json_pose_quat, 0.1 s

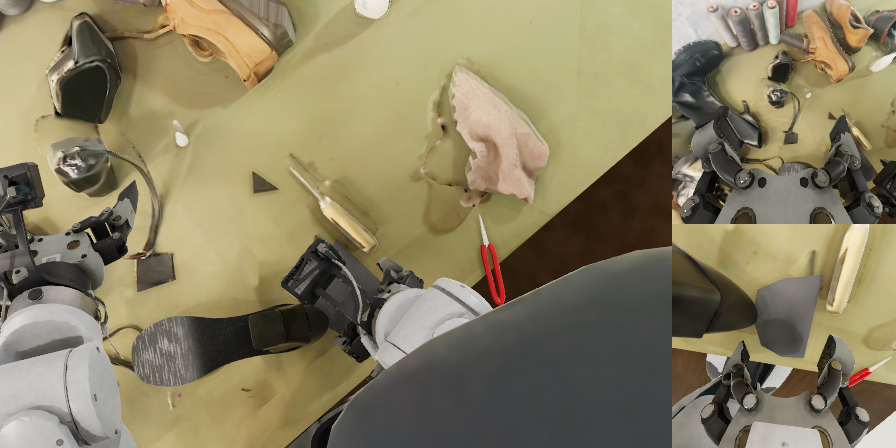R 248 -15 28, 27 15 -95, 49 -87 0, 102. L 451 229 224, 79 -15 -60, -16 -99 3, 121. Camera 196 47 1037, 16 -7 -99, -39 -92 0
{"right": {"position": [0.248, -0.015, 0.028], "rotation": [0.039, -0.955, -0.252, -0.153], "gripper": 0.102}, "left": {"position": [0.451, 0.229, 0.224], "rotation": [0.051, 0.891, -0.064, 0.446], "gripper": 0.121}}

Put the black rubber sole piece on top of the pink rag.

{"right": {"position": [0.249, -0.011, 0.011], "rotation": [0.040, -0.954, -0.255, -0.152], "gripper": 0.101}}
